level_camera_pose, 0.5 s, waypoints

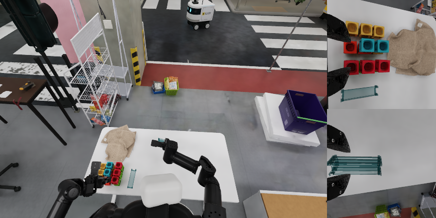R 26 1242 692, -8 83 56, 20 -54 82, 45. L -396 1159 383, 4 87 50, 100 0 -8, 52. Camera 1335, 1 75 66, 100 -1 0
R507811423492583556520446582045 L401790346504587550600500492052

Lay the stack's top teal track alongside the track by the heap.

R506821430493583555520447582022 L401790346504587550600501492052
